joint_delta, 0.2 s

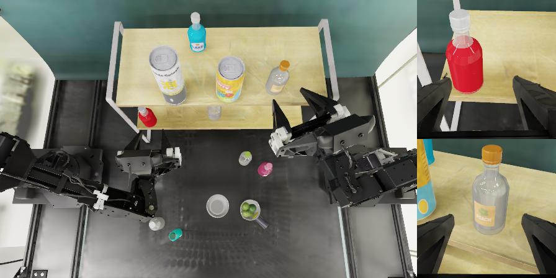R joints 20 -21 26 99 -89 -86, 104 -164 404, 93 35 -15, 36 -93 2, 60. L joints -20 5 26 -115 -101 53, 83 157 243, 96 6 -27, 6 -100 0, 52. Camera -117 -4 894, 27 2 -96, 0 -100 -2

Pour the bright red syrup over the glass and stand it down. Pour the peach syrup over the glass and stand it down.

R451499511496547504501 L534506516494507484498
